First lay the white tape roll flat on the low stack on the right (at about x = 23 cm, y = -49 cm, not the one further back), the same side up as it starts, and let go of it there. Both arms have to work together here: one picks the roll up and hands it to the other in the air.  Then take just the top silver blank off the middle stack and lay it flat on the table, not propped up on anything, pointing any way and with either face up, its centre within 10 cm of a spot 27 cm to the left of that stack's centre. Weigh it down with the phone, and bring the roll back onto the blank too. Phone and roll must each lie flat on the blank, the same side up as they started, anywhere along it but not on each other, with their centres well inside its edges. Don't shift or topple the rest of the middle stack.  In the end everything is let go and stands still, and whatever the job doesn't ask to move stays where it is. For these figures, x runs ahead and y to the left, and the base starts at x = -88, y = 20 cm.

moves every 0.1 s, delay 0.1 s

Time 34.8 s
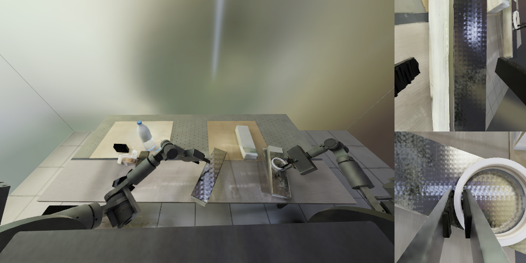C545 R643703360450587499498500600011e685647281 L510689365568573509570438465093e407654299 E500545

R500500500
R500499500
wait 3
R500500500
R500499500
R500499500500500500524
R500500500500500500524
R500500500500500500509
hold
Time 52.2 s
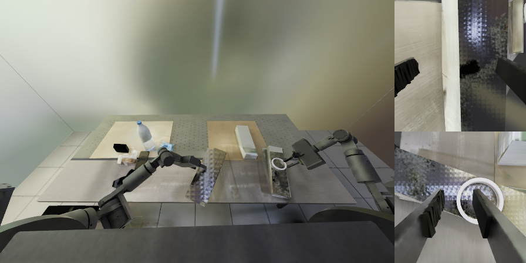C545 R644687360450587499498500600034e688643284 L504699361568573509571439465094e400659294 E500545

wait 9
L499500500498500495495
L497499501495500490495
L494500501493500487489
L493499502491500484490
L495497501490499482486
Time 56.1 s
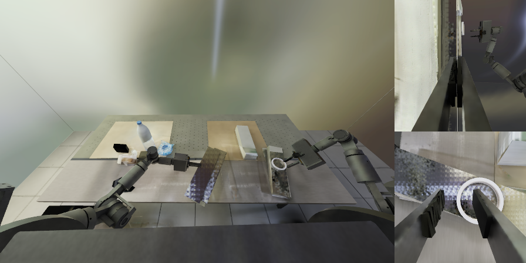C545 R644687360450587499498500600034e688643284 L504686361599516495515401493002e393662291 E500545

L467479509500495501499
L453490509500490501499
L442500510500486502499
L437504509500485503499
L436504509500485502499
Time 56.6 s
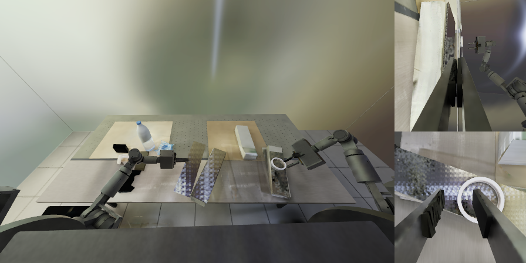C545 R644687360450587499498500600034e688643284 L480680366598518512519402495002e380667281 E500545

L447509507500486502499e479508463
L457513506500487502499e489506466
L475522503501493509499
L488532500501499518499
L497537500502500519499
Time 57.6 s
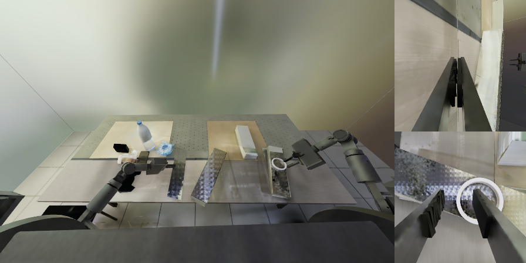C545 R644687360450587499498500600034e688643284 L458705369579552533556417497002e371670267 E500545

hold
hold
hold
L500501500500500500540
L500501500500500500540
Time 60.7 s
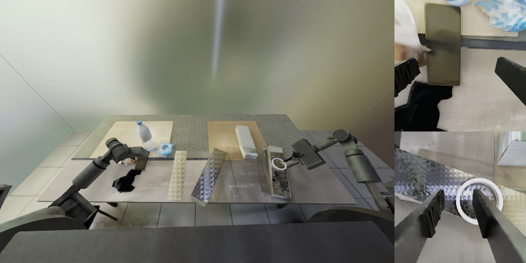C545 R644687360450587499498500600034e688643284 L395696381505594533600493502093e350657295 E500545

L492501503500500505500
hold
hold
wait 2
R499510499 L499507493
R498519499 L498514487500501499500
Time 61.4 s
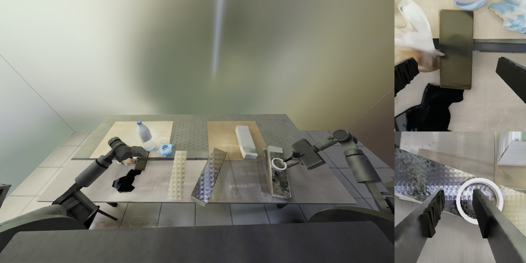C545 R644688360450587499498500600034e688643284 L392697382499594534600501503095e351657295 E500545

R498523499 L497520485500501499491
R498525499 L497523484500501500491
R499520498 L498521489
R500516499 L499518495
R500509500 L499510498
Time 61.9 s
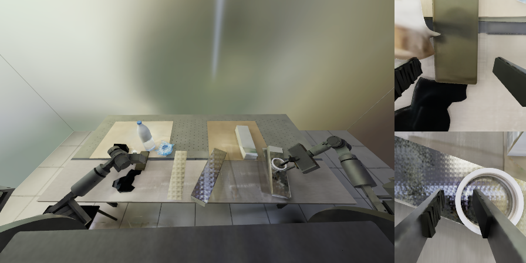C545 R643699359450587499498500600034e686646282 L391707376500594534600500501087e347659287 E500545

R499502499 L499503499
hold
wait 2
R500502500 L499505499
R501504500 L499509497500501501500
R501505499501500500500 L499509497
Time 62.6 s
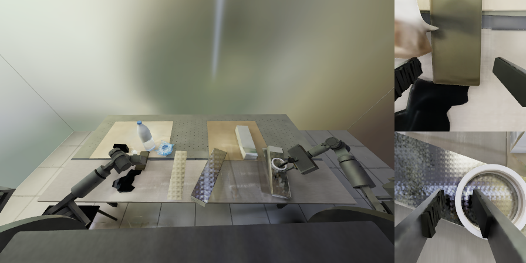C545 R643701359450587499498500600034e685646281 L391710375500594534600500500087e347660286 E500545

R501505499 L499508499
R500503499 L499507499
L500506499
L500506500
L500507500
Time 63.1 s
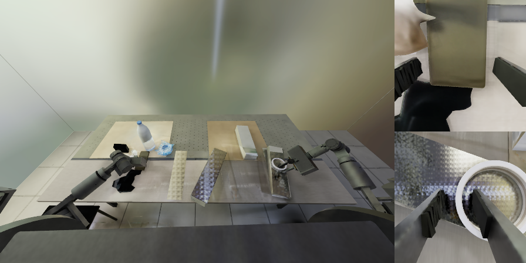C545 R644702359450587500498499600034e685647280 L390714375500594534600500500087e346660284 E500545

R500501500500500500466 L500504500500500500460
R500500500500500500466 L500501499500500500460
R500500500500500500491 L500500500500500500460
R500501500500500500491 L500500500500500500460
R500500500500500500491 L500500500500500500460
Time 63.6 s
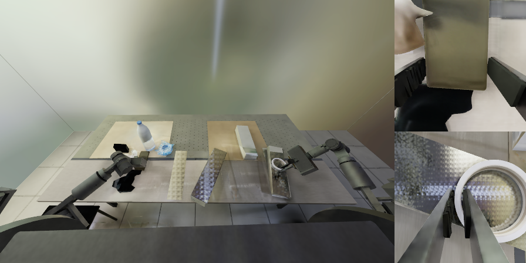C545 R643702359450587500498499600010e685647280 L390715375500594534600500500071e347661284 E500545

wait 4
R495491500 L509497498
R490481500 L518494496
R481472501 L517484496
R473465501 L513474496
R463469500 L515473498
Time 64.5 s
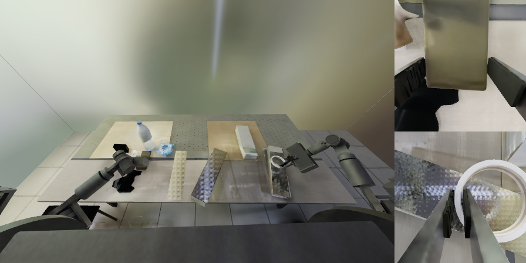C545 R635690359450587499499500600010e683647283 L397708373499594534600501500071e352661286 E500545

R454475500 L519475498
R453485499 L527483498500501499490
R454494499 L534491498
R456498499 L536496498
R459499499 L537499499
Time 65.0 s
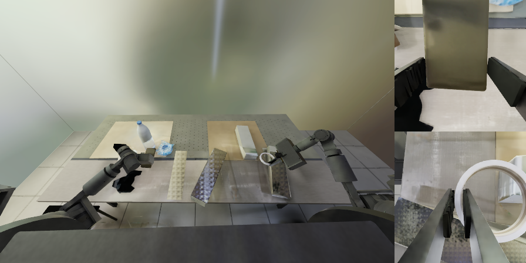C545 R611683358450587500499500600010e671653290 L412700372500594534600500500071e364661292 E500545

R451500498 L549499498
R441500498 L561499497500501500490e551500505
R435499498 L565499496e554498504
R434499498 L565500495500502499490
R442499498 L552499497
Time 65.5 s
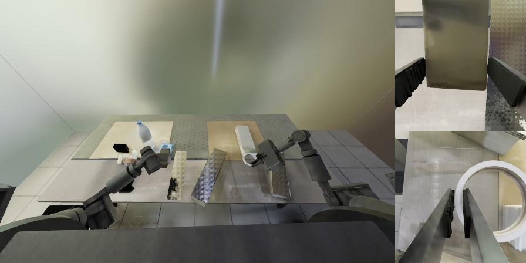C545 R583683356450587500499500600010e654659296 L440701371500594534600500498071e384660296 E500545

R449499498 L540499498
R450499498 L535501498
R449499498 L534503498
R451499499 L527509499
R453500499 L521515499499501500490
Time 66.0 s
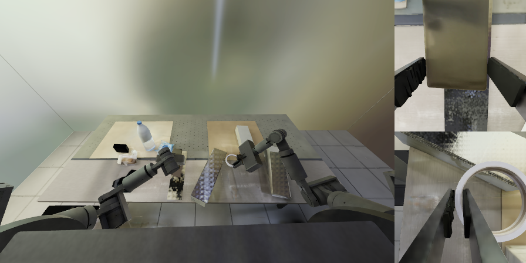C545 R552683355450587500499499600010e633661302 L462703370501594534600500497071e400657297 E500545

R465500498 L511519499
R478499498 L503520500e503503492
R490499500 L500518499e502504492
R497500500 L500514498
L499510499
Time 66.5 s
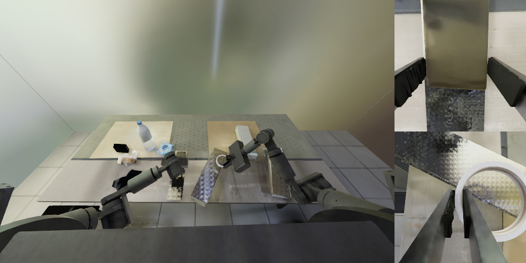C545 R541683354450587500498499600010e623661304 L465711370501594533600500497071e403657296 E500545

L499508500
L500504500
hold
hold
hold
L500501500500499500522
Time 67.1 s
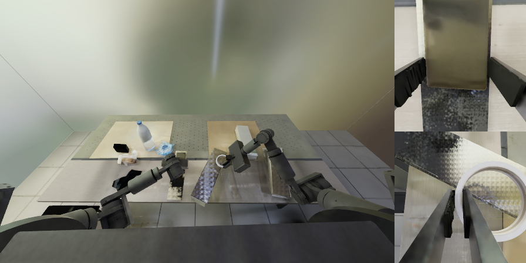C545 R541683354450587500498499600010e623661304 L465714370501594533600500497071e403657295 E500545

L500501500500499500522
L500500500500500500512
hold
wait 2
L500490499
L500480499
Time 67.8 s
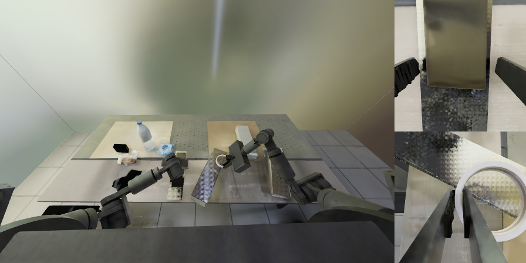C545 R541683354450587500498499600010e622661304 L465713370501594533600500497093e403657295 E500545

R490500497 L500468500
R479500493 L498458499
R464500488 L488461500
R452500484 L478467500500501500500
R444499481 L462480500499502500500
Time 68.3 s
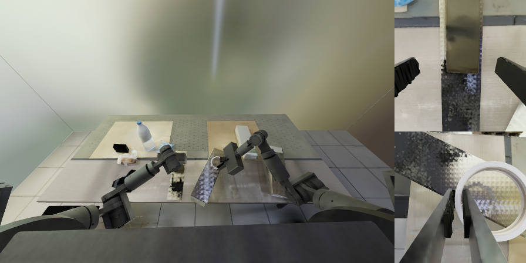C545 R529683350450587500499499600009e614661303 L460695369501595532600500497092e401656298 E500545

R440499480 L451491500498503500500
R438498478499499501492 L443496499498503501500
R438498478 L440497500498504500500
R445498481 L439498500498504500500
R453499484 L439497499498503501500e463507491
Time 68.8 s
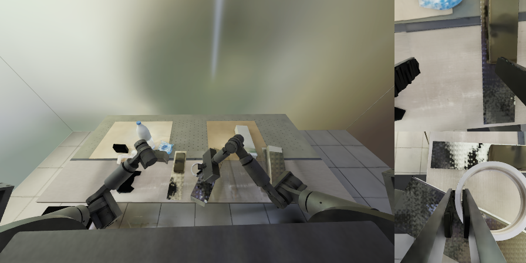C545 R497683339450587499499500600009e592658300 L432690368503596529599500490092e383660298 E500545

R458501486 L448498499498502501500e471505491
R462502486 L457499499499502500500
R463510488 L468499500
R464517489 L479499500499501500500
R473522491 L491499500
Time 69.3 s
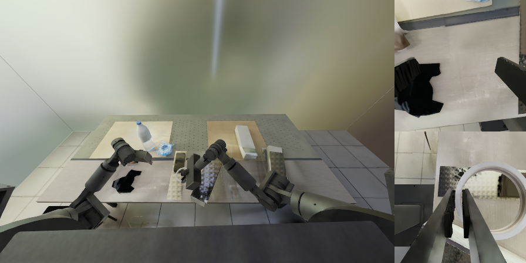C545 R475687332450586499498500600009e578653296 L408689367504596526599500486092e367661294 E500545

R480526494 L498500501
R485532497
R489537498 Le505502497
R491535498 Le506502497
R492532499
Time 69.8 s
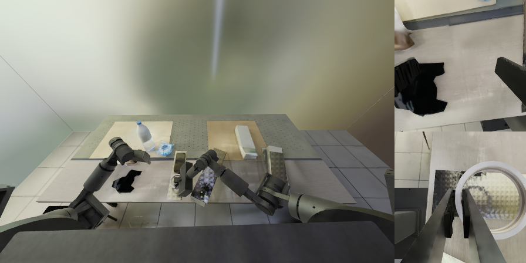C545 R465704330450586499498500600009e574652292 L407688367504597526599500485092e367661294 E500545

R495522499e499498504
R498512499e501499505
R501508501
R501506500
R500504500
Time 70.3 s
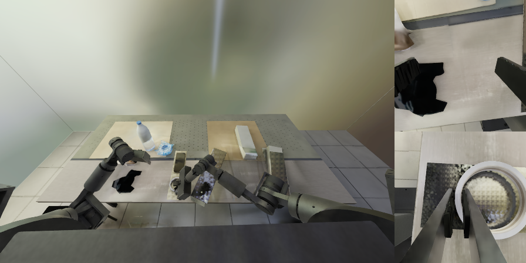C545 R463713329450586499498500600009e573652293 L407688367504597526599500485092e367661294 E500545

hold
hold
hold
R500500500500499500526
R500500500500500500526
R500500500500500500510
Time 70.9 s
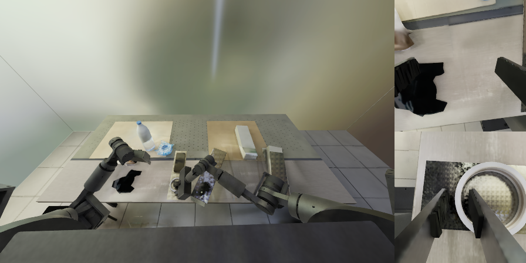C545 R463713329450586499498500600029e573652293 L407688367504597526599500485092e367661294 E500545

hold
hold
hold
R500490500
R500480500
R504468502500500499505
